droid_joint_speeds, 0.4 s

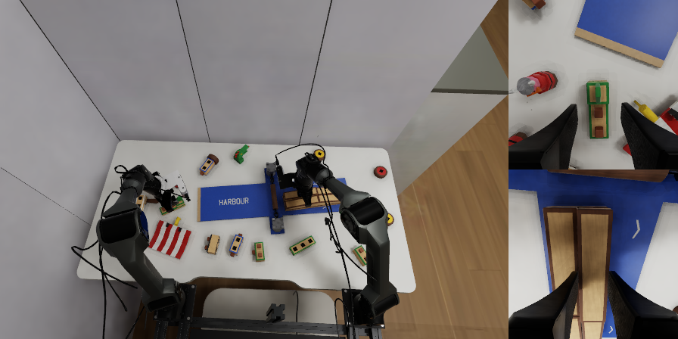R joints 27 124 -92 -7 60 -69, 388 -128 63, 3 -5 -100, 99 15 2, 31. L joints 19 110 -66 -18 50 91, 350 358 84, 12 -23 -97, -88 -47 0, 45. Camera -82 42 1089, 48 1 -88, 2 -100 0

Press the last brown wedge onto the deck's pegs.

[0.00, 0.00, -0.01, 0.02, 0.03, -0.02, 0.82, 0.00, 0.00, 0.00, 0.00, 0.00, 0.00, 0.53]
